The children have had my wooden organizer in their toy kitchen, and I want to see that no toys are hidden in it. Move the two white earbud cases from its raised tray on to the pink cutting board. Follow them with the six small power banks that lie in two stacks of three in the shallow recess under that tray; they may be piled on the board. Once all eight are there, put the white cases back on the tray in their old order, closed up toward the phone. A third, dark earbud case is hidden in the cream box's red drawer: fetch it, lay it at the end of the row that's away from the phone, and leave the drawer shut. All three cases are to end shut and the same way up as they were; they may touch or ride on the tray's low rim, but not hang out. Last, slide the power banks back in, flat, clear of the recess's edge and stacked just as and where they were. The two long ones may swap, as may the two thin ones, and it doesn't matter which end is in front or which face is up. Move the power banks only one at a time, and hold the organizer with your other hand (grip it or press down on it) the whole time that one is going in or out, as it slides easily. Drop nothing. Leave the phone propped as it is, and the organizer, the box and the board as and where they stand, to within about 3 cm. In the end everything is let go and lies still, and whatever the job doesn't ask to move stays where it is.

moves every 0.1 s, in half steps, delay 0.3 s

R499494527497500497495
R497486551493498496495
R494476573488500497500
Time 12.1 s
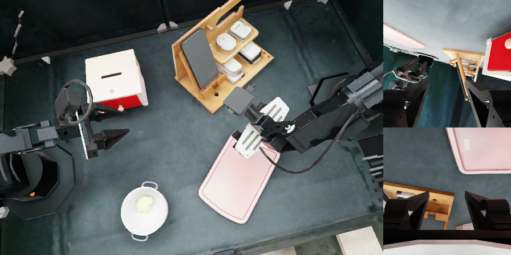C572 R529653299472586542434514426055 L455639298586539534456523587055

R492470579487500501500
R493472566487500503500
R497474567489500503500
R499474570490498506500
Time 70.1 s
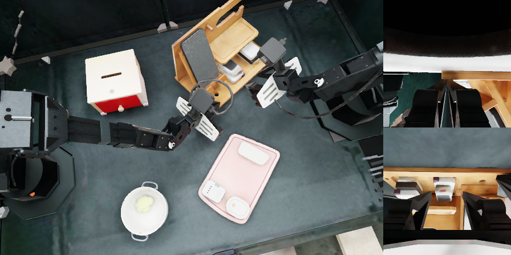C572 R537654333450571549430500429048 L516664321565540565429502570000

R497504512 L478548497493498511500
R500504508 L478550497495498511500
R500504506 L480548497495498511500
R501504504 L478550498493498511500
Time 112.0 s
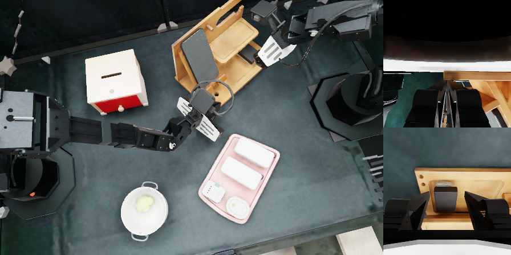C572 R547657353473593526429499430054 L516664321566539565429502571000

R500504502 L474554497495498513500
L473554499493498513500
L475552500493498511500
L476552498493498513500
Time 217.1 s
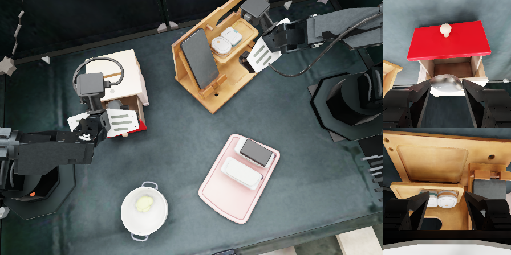C572 R532641344458584536433499425054 L446642307494575566400500491047

L566500453500540500490
L566502451500542500490
L567504449500542500490
L564506450500540500490
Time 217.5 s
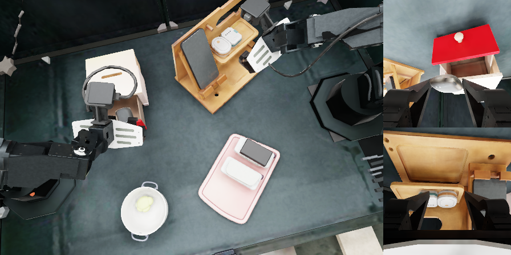C572 R532641344458584536433499425054 L455640300507575566401499511047

L561506454500540498490
L561506454500540498490
L561506454500542498490
L562508452500542500490
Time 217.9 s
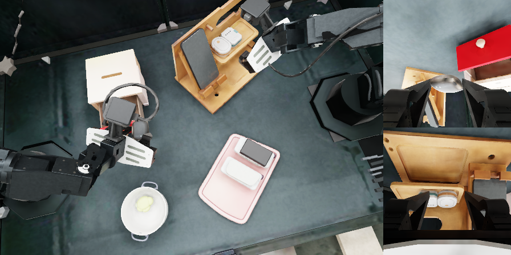C572 R532641344458584536433499425054 L465641291522575562406499535047

L562506452499540498490
L562506450499540498490
L560508449499540498490
L560508449499542498490
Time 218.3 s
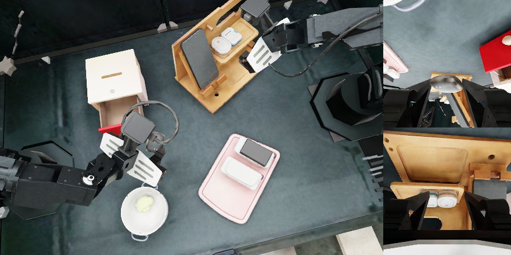C572 R532641344458584536433499425054 L475642283537575555418499557047

L563510446499542498490
L568510443499540498490
L571512440499540498490
L571512440499540498490
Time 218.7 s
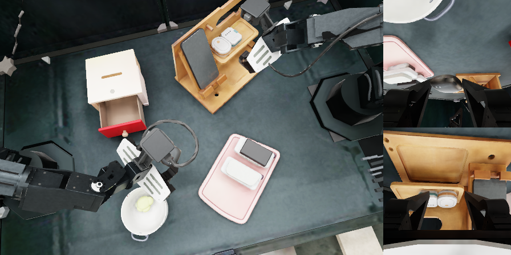C572 R532641344458584536433499425054 L485644275549575544434499575047

L569514439499540498490
L569512439497540497490
L562514444497540497490
L554516452495538497490
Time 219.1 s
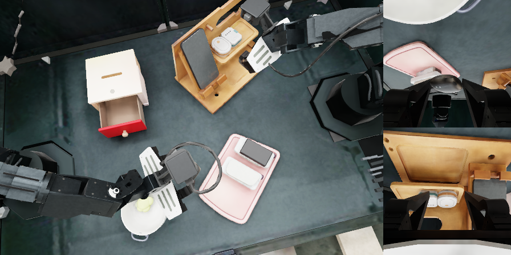C572 R532641344458584536433499425054 L496647266558575531455498589047

L539524469495524497490
L529526483495508497490
L520526495
L517520496
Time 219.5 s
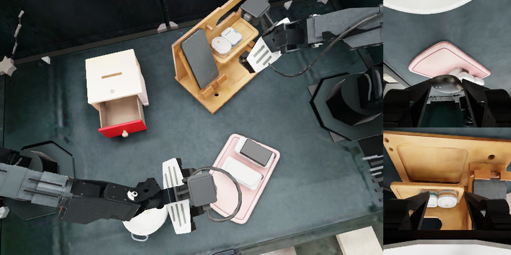C572 R532641344458584536433499425054 L505651256563576516478498598047

L514514495
L511508497
L509506496
L509510498
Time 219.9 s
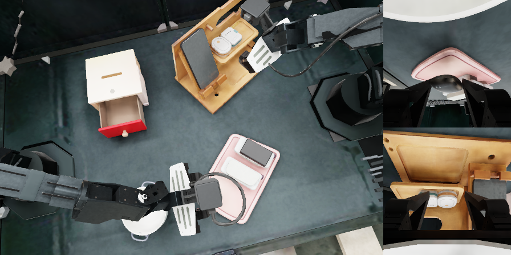C572 R532641344458584536433499425054 L508657255564576515480498598047

L507512498
L504512499
L504504499
hold
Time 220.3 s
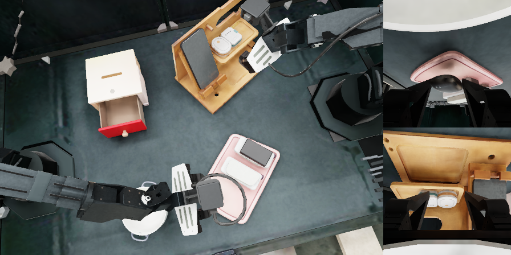C572 R532641344458584536433499425054 L509659255564575515480498598047

hold
hold
hold
hold
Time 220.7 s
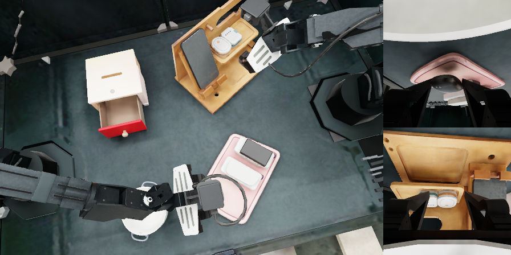C572 R532641344458584536433499425054 L509660254565575514480498598047

hold
hold
hold
L498504501
L499508504
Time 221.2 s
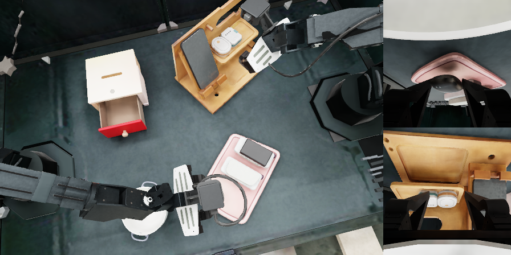C572 R532641344458584536433499425054 L509660254565575514480499598047

L499510504
L499512504
L497512505
L499512506
L498514508
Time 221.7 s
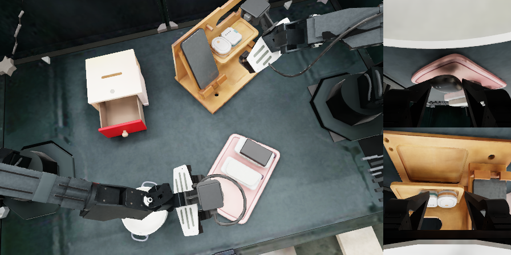C572 R532641344458584536433499425054 L509661254565575513480500598047

L499514506
L498514508502500500490
L500512508
L498512508
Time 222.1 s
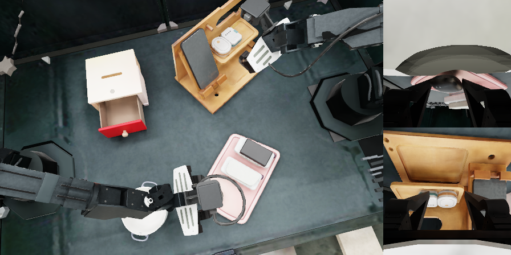C572 R532641344458584536433499425054 L509663254565575513480500598047

L498514508
L498514508502498500490
L498514510
L498512508
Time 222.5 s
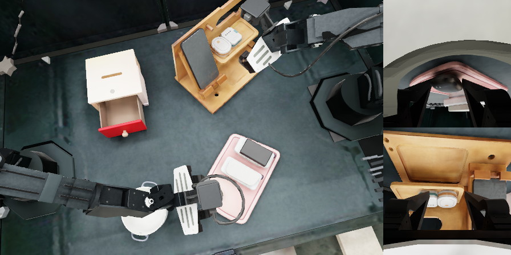C572 R532641344458584536433499425054 L509664254566574513480500598047

L500500500500500500490
L500500500
hold
L500498500
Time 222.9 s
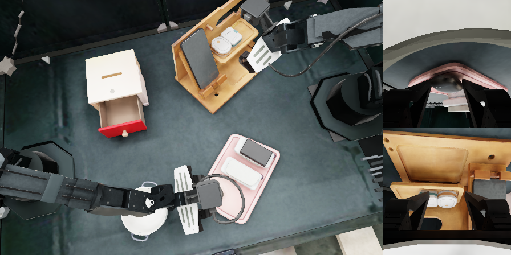C572 R532641344458584536433499425054 L510665255566573514479500598047

L502496500
L504496501
L502496500
L502496500
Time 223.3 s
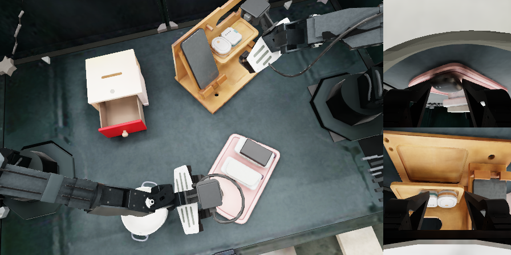C572 R532641344458584536433499425054 L509665254566574513479501598047

L503496503
L503496503502500499514
L502496500502500499509
L508466500501500496507
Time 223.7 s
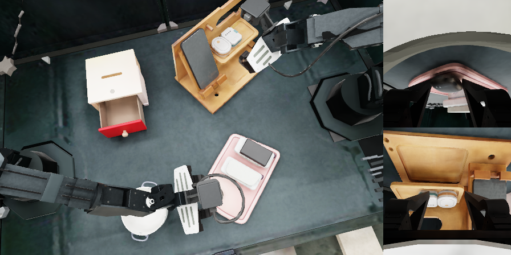C572 R532641344458584536433499425054 L509665254566574513479501598047

L513438497
L514434495498500493500
L509424496496498493500
L502416499
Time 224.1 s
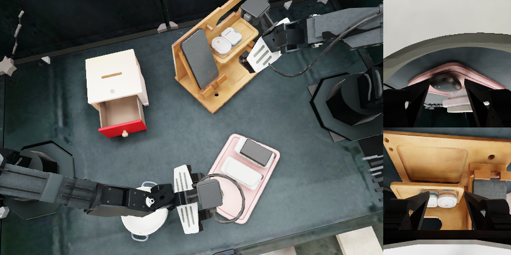C572 R532641344458584536433499425054 L509663255565574514480499598054

L485422511499490498500
L468438521498480500500
L458456526498470500493
L451470529498464500493
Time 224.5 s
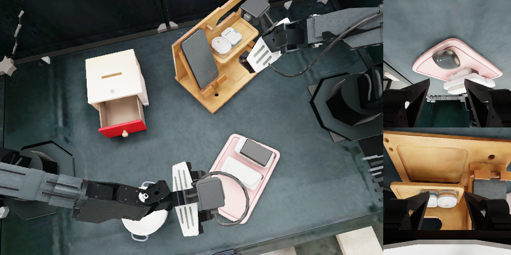C572 R532641344458584536433499425054 L509652255566574514479500598054

L447480530500464500490
L444482533502464500494
L444484535502464499491
L444486535504462499494
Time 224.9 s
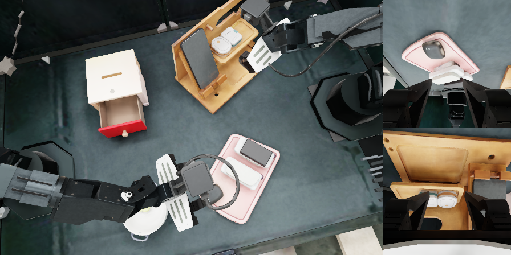C572 R532641344458584536433499425054 L502645261562574525460502592047

R502506478500490498500 L446488532504464501492
R504512452500480498500 L448490532504464501495
R498510425500468498500 L453492529502464500493
R493506414500462500500 L456494526502466500495
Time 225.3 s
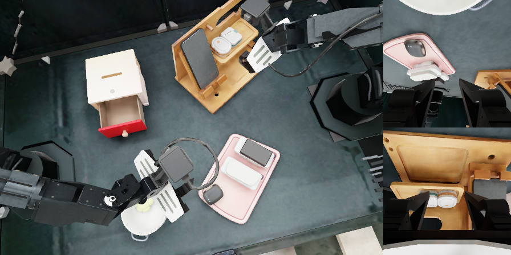C572 R532641344458584536434499425054 L493642267554574540439502579037

R493504432500470500500 L466496518502476500500
R493504432498472500500 L466496518502476500500
R493506424498468500500 L464498520502472500500
R494504434500472500500 L469498517502476500500
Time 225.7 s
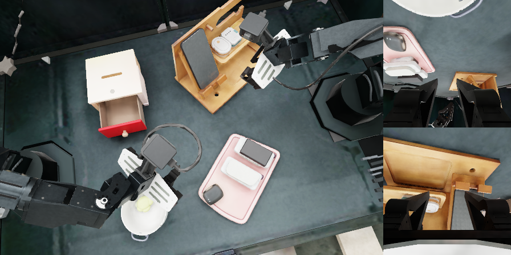C572 R531643333454584528447500415054 L485641273544574550423502564029

R491500432500472502500 L475494516502476500492
R484494426499468504500 L475492516502474499492
R484494432499472504500 L482488514501476496495
R484494426500470502500 L479490517501474496495
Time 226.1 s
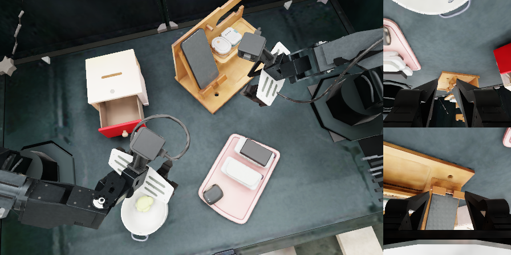C572 R530643322450584520461499408054 L480640276535575557414502551027

R483494419500466502500 L474490520500470498500
R489496431500472502500 L479490517502476499500
R487494431498470501500 L473492524502472499495
R488496425498464501500 L465492530502466499500
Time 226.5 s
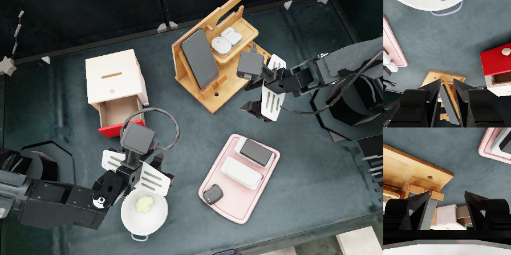C572 R528643310447584511478499402054 L475640279526575561407502537019

R487494414498458501500 L460492535500460498494
R486494410498458501500 L457494539500458498500
R486492410497458503500 L460498537502458499500
R488492410497458503500 L460500535502458500500
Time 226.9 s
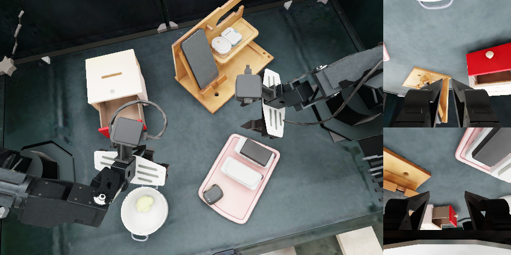C572 R526643299446584501498499400054 L469639282514575565402502519012

R487492412497458503500 L465506530502460500500
R487492412498460501500 L468514529503460503500
R489490415496462501500 L470538528503470503490
R491490421496464501500 L468558527503482505490
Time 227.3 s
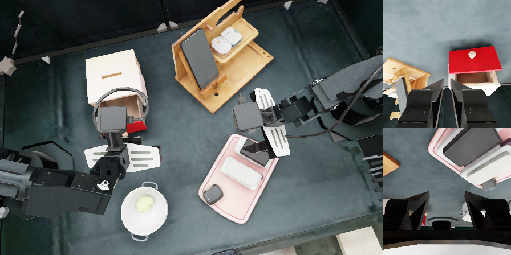C572 R525643285447584487525500403054 L461639288498575566400502495009

R491490438495474503500 L471558524503492505500
R494490451495482503500 L480558515503496505500
R495490462497486503500 L489556512
R496490468498488501500 L493550511
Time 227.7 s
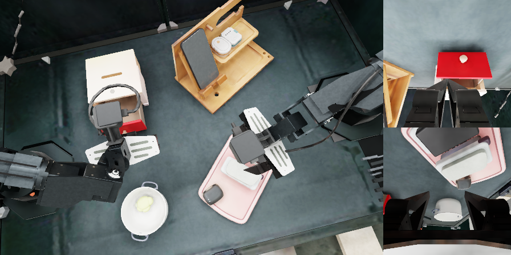C572 R523643272452584475546500411054 L456645291488575565402502479000

R494492474498490501500 L495542511
R497492479498492501500 L493534511
R498490483498496501500 L491528512
R499490487 L490522516
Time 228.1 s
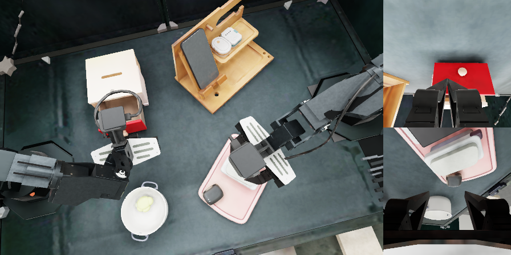C572 R522643267454584471553500415054 L455653292487575565403502478000

R499490487 L490520516
R499492489 L490518516
R499492489 L490518516
R498492493 L490518516
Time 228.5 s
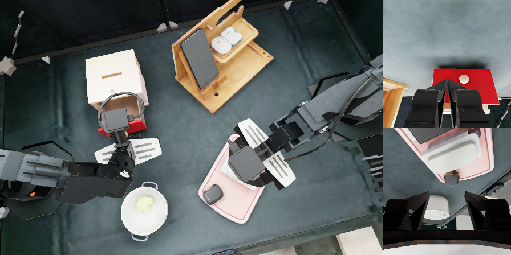C572 R522643266455584470555500416054 L455657293487575565403502478000

R499496496 L490516516
L491512512
L491508510
L492508506
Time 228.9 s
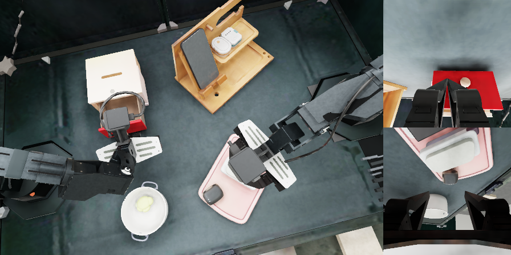C572 R522642265454584469555500417054 L455659295487575565403502478000

L490508506
L492506506
L495502503
L498502501
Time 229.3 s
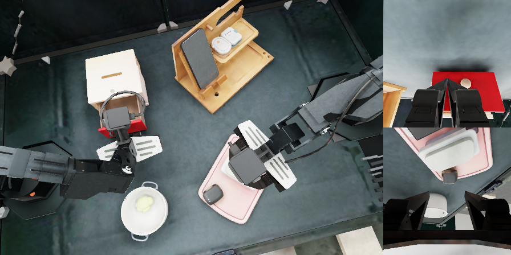C572 R522642264454583469556500417054 L455660296486575565403501478000

L500500500
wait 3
L495498519
L493496537
L489498553
L488498557
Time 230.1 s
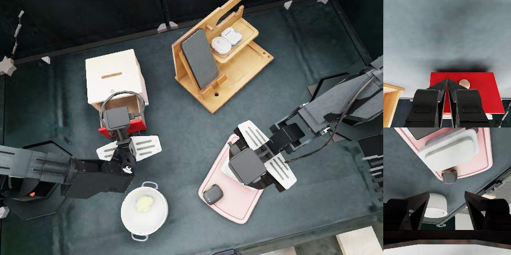C572 R522642264454583469556500417054 L454660296485574566403501477000

L487496559
L487496559
L490496539
L494496533
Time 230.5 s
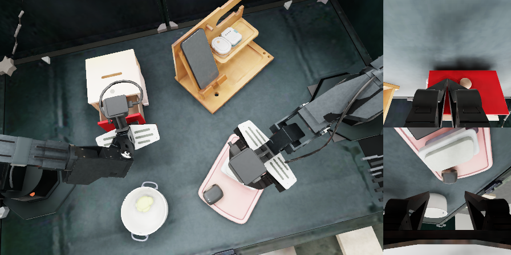C572 R522642264454583469556500417054 L452661305484574566403500477000

L494496532
L494496533
L495494528
L497494522
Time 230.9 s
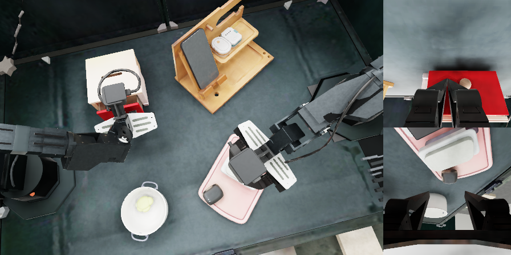C572 R522642264454583469556500417054 L450661312484574566403500476000

L497494520
L497494520
L497494520500502500500
L497494518
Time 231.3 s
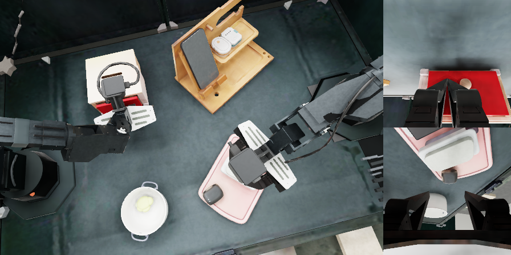C572 R522642264454583469556500417054 L449661317484574566403500476000

L498494514
L500494508
L501494504
L501494504
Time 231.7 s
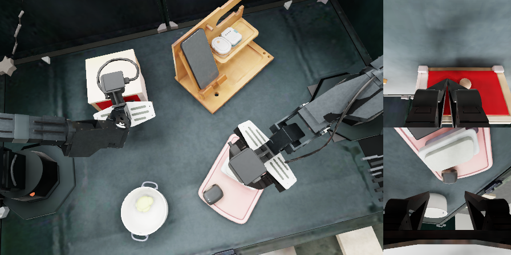C572 R522642264454583469556500417054 L449661319484574566403500477000

L501494504
L501496504
L499496504
L499498504
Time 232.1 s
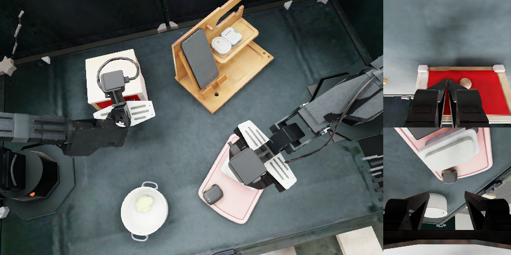C572 R522642264454583469556500417054 L449661320485574566403500477000

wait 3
R483518487500496502500
R466536473500492502500
R452550463500490502500
R448554462500490502500
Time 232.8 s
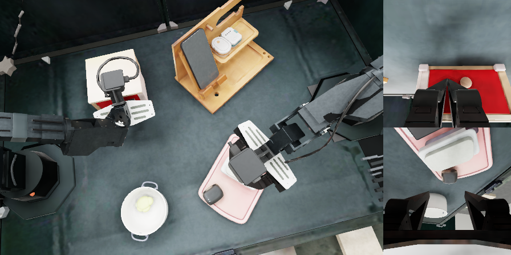C572 R522642264454583469556500417054 L449660320485574566403500478000

R453548467500492500500
R463546476
R471540482500498500500
R479536486
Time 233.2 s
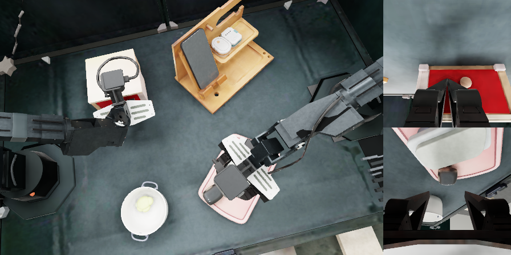C572 R514650258455583466561500421054 L449660320485574566403500478000

R482528489500498502500
R487518493
R491516494
R493514496
